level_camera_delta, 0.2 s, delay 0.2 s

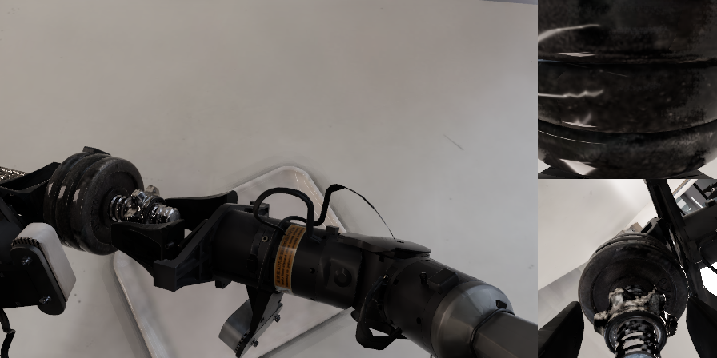R -106 480 217, -91 26 34, -42 -65 -64, 68. L -209 507 272, 41 32 85, 10 91 -39, 23. Camera 647, 0 88 48, 100 0 0

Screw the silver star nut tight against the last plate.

R500495505441516524468 L506471505511502492477
